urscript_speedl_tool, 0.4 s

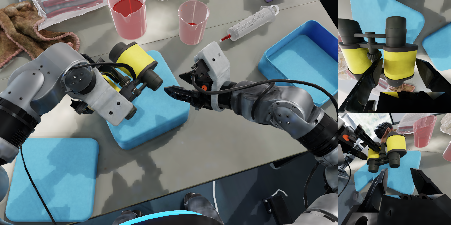R 15 518 269, -79 44 43, 59 35 73, 47. L -134 532 250, 10 97 20, -64 22 -74, 68. Camera 667, 0 93 37, 100 0 0

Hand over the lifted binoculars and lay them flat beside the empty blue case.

speedl(in_tool([-0.001, -0.017, 0.051, 0.03, 0.02, -0.02]), a=5) # right
rq_move(110) # right
speedl(in_tool([0.000, 0.000, 0.000, 0.00, 0.00, 0.00]), a=5) # left
rq_move(170) # left
